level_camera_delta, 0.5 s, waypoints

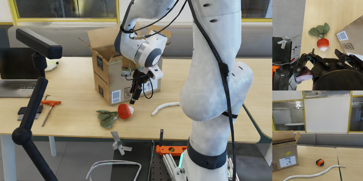R -23 612 947, -36 93 2, -2 -3 100, 88. Camera 728, 0 51 86, 100 0 0

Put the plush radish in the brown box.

R468557500513502477499
